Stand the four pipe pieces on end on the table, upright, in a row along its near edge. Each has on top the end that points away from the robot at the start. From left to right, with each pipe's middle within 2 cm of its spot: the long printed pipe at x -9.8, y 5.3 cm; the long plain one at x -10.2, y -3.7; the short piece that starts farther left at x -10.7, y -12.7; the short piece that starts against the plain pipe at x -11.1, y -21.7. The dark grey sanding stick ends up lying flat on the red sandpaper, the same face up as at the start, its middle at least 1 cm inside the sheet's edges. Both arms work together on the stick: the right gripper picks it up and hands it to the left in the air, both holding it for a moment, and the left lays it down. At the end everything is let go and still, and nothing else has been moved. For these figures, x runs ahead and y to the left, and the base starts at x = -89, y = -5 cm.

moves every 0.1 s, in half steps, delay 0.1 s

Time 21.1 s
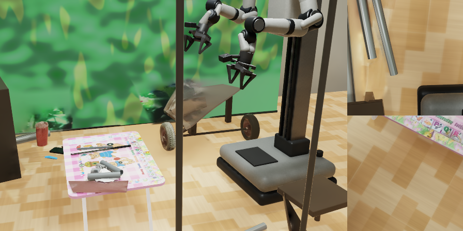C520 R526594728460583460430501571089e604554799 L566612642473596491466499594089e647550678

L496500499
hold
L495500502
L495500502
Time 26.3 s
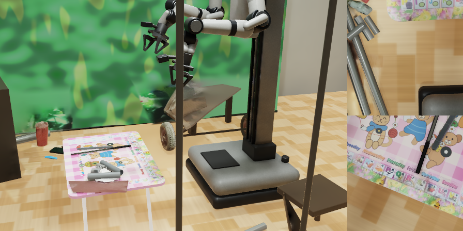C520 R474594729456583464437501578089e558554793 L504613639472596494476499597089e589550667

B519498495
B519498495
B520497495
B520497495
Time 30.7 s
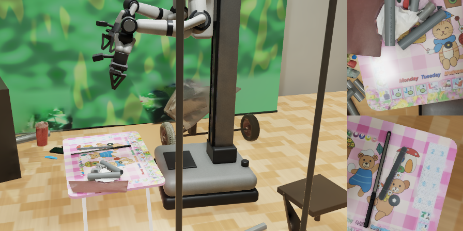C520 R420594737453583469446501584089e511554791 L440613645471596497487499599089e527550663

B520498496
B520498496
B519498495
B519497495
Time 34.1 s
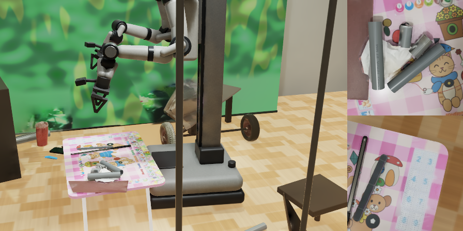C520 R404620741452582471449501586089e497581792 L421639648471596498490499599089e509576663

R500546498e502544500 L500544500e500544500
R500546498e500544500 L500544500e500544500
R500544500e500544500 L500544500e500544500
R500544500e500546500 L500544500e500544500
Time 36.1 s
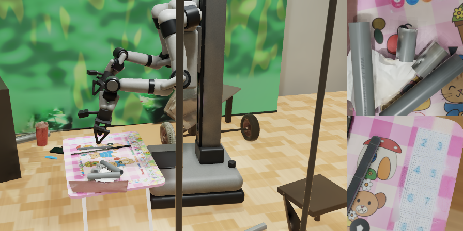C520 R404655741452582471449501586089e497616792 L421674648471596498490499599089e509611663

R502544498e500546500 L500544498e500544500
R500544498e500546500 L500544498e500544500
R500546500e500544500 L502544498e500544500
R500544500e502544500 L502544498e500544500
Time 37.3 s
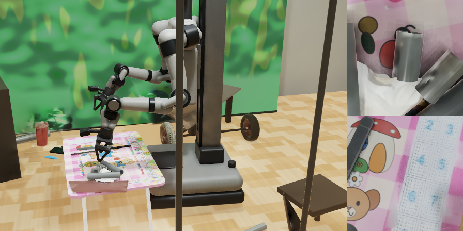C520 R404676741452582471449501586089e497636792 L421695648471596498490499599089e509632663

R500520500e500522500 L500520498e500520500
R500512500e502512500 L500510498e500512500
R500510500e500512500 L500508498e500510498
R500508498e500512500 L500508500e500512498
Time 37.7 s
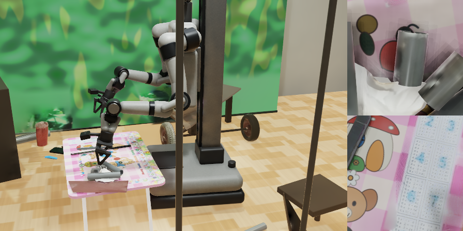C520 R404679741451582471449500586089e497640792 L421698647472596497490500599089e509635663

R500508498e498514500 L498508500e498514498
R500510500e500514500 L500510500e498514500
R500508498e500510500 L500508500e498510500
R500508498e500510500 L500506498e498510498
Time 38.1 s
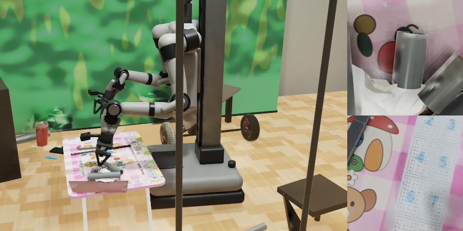C520 R404680741451582471449500586089e497641792 L421700648472596498490500599089e509636663

R500508498e500512500 L498506500e498512498
R500510500e500514500 L500508500e498514498
R500510500e500514500 L500510502e500514500
R502508498e500510500 L500508500e498510500
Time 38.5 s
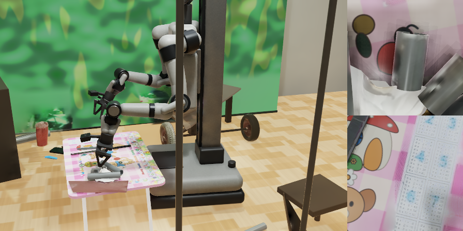C520 R404682741451582471449500586089e497642792 L421701648472596498490499599089e509637663

R502508498e500510500 L500506500e498510498
R500508498e500512500 L500506498e500512498
R498508498e498514500 L500508500e500512498
R500510498e500514500 L500510500e498512500
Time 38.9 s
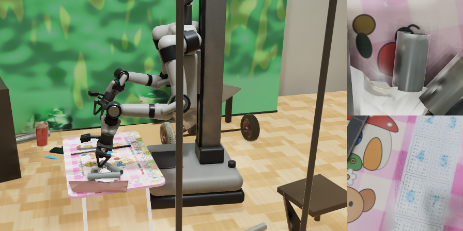C520 R404683741451582471449500586089e497642792 L421702648472596498490499599089e509638663

R500508500e500510500 L500506500e498508500
R500504500e500508500 Le498506500
R502504498e500506500 Le498506498
Re500506502 Le498506498
Re498506500 Le498506498
Re498506500 Le498506498
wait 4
L490510501501504490460
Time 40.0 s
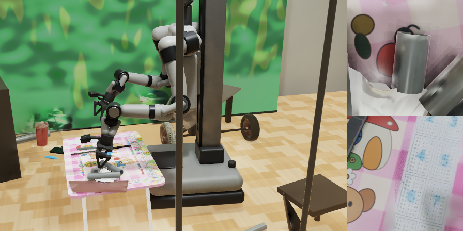C520 R404683741451582471449500586089e497643792 L421702648472596497490500599089e508638663

L480516500500508480460
L472512497501510476466
L471504493501510478487
L479510493501508476500
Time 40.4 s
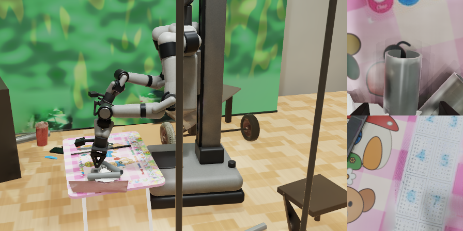C520 R404683741451582471449500586089e497643792 L416706649482598500496499600041e498633660

L481512494499508474500
L478512497500506482500e421442501
L475510503501504492500
L482510502
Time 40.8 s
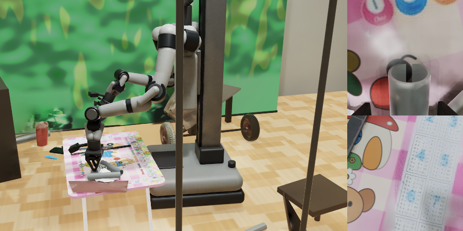C520 R404683741451582471449500586089e497643792 L414710648498600499501501600040e483623659

L493512505
L497516506
L500518504e483490506
L500518504e483488506
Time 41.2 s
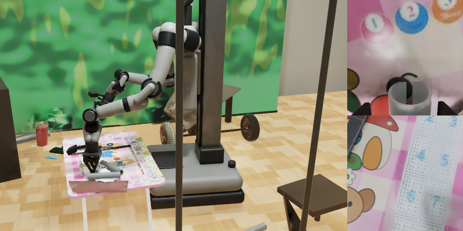C520 R404683741451582471449500586089e497643792 L414713648499600500502500600040e479620661

L494512503
L494508501
L495504505502500498461
L498500502500502500461
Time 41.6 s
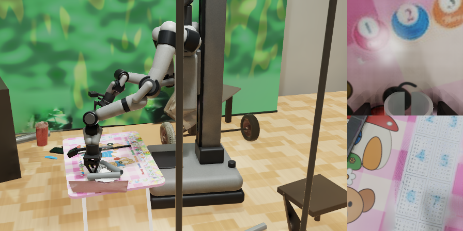C520 R404683741451582471449500586089e497643792 L413715648499600500501500600033e477619662

L494498501500502500475e500504502
L498500504502500500476
L504504504502498498476
L509506505502498498476
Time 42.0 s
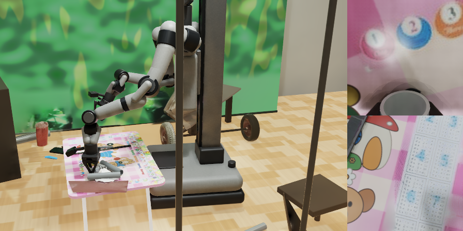C520 R404683741451582471449500586089e497643792 L412714648498600500503500600025e476618662

hold
hold
L502502496
L502500496
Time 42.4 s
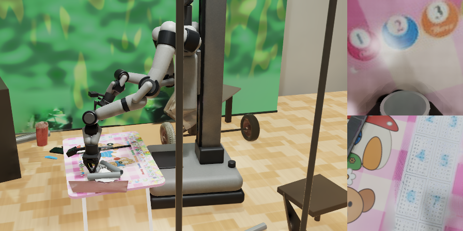C520 R404683741451582471449500586089e497643792 L412714649498600501503499600025e477619662

hold
L502502496
hold
hold
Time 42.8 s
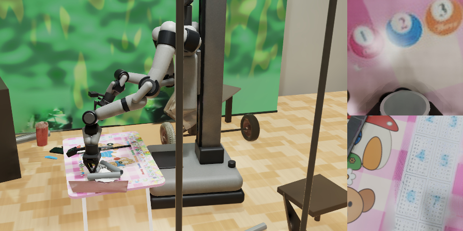C520 R404683741451582471449500586089e497643792 L412714649498600501502499600025e477619662

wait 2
L490490501500500502490
L482480502501500506490
L482466502504502521490
L488458501506504533490
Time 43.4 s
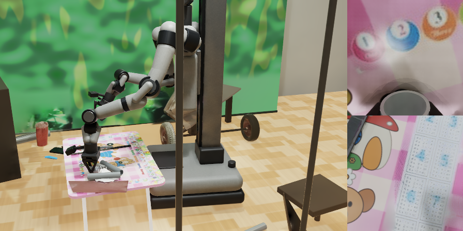C520 R404683741451582471449500586089e497643792 L407709650490599502504498600025e482621660

L516468500504504533490
L530482505505504531490
L534488536506506533490
L532488556506506535490
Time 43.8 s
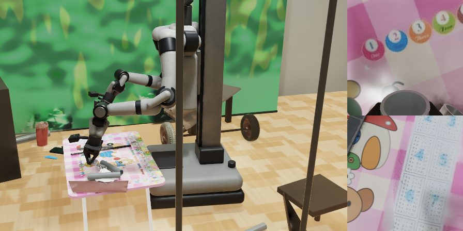C520 R404683742451582471449500586089e497643792 L409701651467594505507497600025e500629654

L532498554507504525490
L534504554508504521490
L530494556505504527490
L530488568505504531490
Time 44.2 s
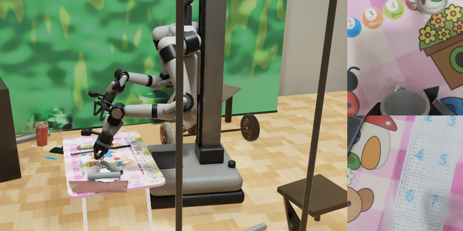C520 R404683742451582471449500586089e497643792 L415700660454588508511496599025e515634654

L529504548506502517490
L527502543504502517490
L521486549503502527490
L533486566505504529490
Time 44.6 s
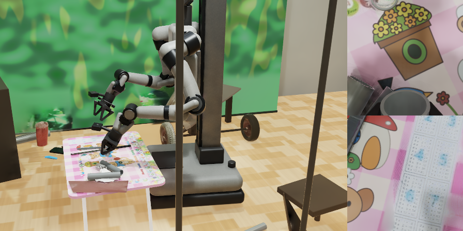C520 R404683742451582471449500586089e497643792 L421697671439579512513496599025e529637658

L529504542504502515490
L527500543504502519490e551508528
L524488553505504529490e563506533
L538494571509504529490
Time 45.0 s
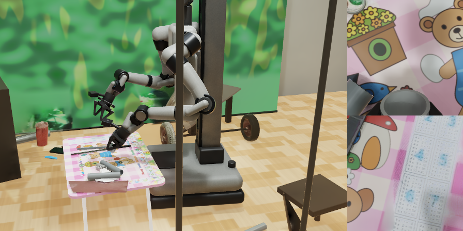C520 R404683742451582471449500586089e497643792 L426697678431571513515497599025e539638661

L546504570509504527490
L545498568507504531490
L540500557505504527490
L544506557507504527490
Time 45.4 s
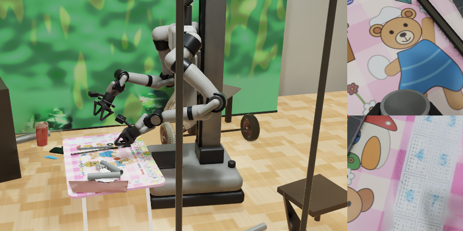C520 R404683742451582471449500586089e497643792 L434696690419556518519497598025e551637667

L546510554507504531490e529490509
L545512549507504525490e520494504
L544514541505504523490
L534508534505502527490
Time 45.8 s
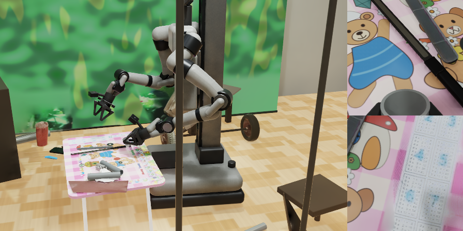C520 R404683742451582471449500586089e497643792 L443699701410539522523498597025e557635670

L532508534505502525490
L525508529506502515490e497506506
L515506514504502515490e488506497
L510506503504502519490
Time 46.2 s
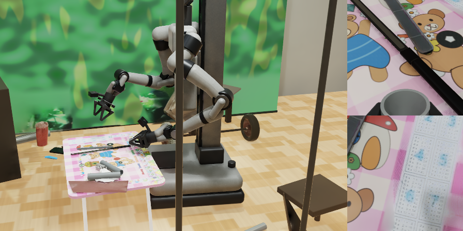C520 R404683742451582471449500586089e497643792 L449701706407528525525498597025e557636673

L508508497502500516490
L506504501505500513490
L502500500504500515490
L504502498502500514490
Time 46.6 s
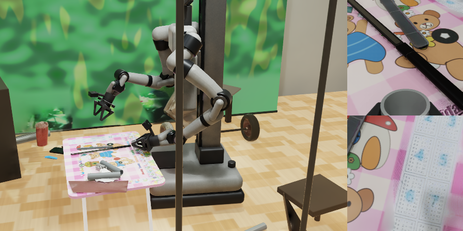C520 R404683742451582471449500586089e497643792 L452704705405521525525499597025e555637674

L506502501503502512490e482510498
L504500502503502512490e482508496
L498494504503502508490
L500494502
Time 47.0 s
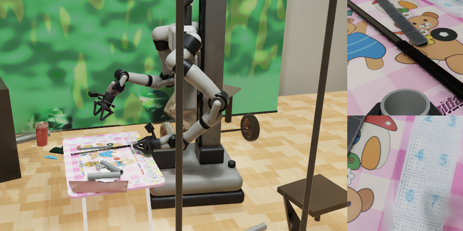C520 R404683742451582471449500586089e497643792 L453706705405516526527500596025e553639675

L498492504
L498492504
L498492504
L498492504
L498492504
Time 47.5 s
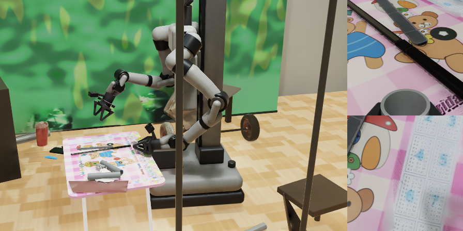C520 R404683742451582471449500586089e497643792 L453706705405515527527500596025e553639675

hold
hold
hold
hold
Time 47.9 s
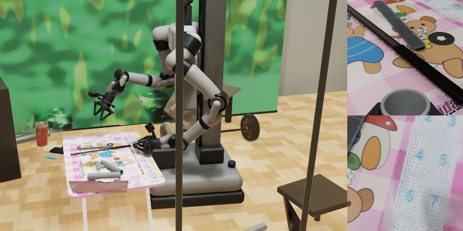C520 R404683742451582471449500586089e497643792 L453705705405515527527500596025e553639675

hold
L500506498
L500510498
L500514500
L500514502
L500512502
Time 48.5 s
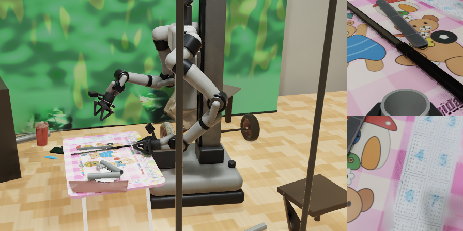C520 R404683742451582471449500586089e497643792 L453706705404514526526499597025e552639675

L500512502
L500512502
L500500500
L500500500500500500490
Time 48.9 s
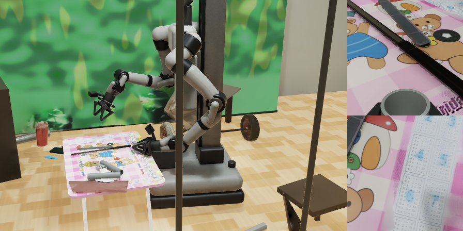C520 R404683742451582471449500586089e497643792 L452707705404513525525499597025e551640676

hold
L502508500
L502508500500500498530
L502508500500500498530
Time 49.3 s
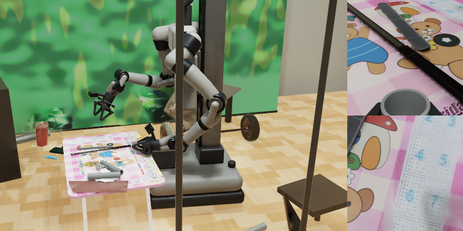C520 R404683742451582471449500586089e497643792 L452706705404512525526499597027e551640676

L502506500498500498527
L502506500500500498507
L502506500
L502504500
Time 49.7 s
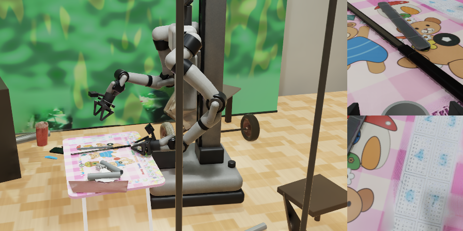C520 R404683742451582471449500586089e497643792 L452707705404513525525499597053e552639675

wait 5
L493468493495504493500
L487434488491508487500
L473442471488510483500
L463474453484510478500
L458488447482510478500
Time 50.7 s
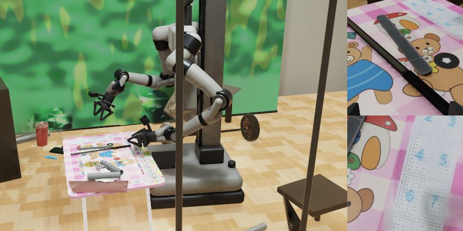C520 R404683742451582471449500586089e497643792 L448697700408526530531501595053e553632662

L454480446483514476500
L454484440481516472500e446452409
L467492440477518469500e440446411
L474496443477518469500
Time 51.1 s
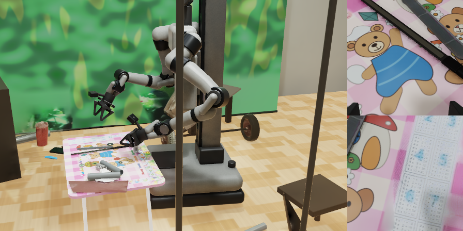C520 R404683742451582471449500586089e497643792 L440695691416544533539504592053e547625649

L478498445477518469500
L478500445477518469500
L476496443477518469500
L474494443479516471500
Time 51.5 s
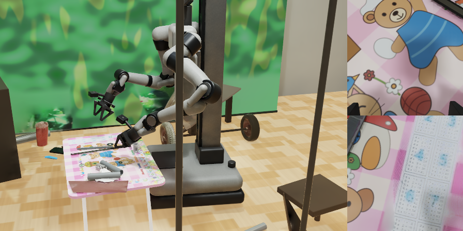C520 R404683742451582471449500586089e497643792 L437695680434566535551506586053e536616637

L472492442479516471495
L475494441479516469495e440466477
L477496441479514471500e444472483
L478494447480512478500
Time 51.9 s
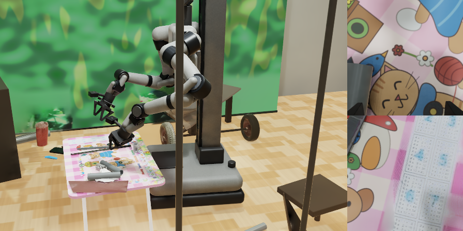C520 R404683742451582471449500586089e497643792 L433694671454582533562503579048e526609632

L477494455484510484500
L487498476491506491500
L490500479491504493500
L495504477491504489500
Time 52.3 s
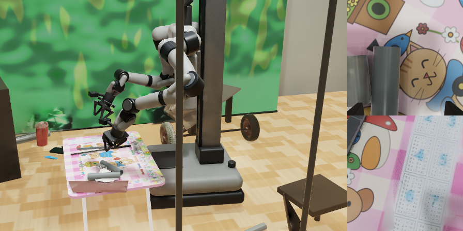C520 R404683742451582471449500586089e497643792 L430693664465589529567502574048e519607631

L491502473491504489500
L487496476491504493500
L490498479491502493500
L494502479491502491500
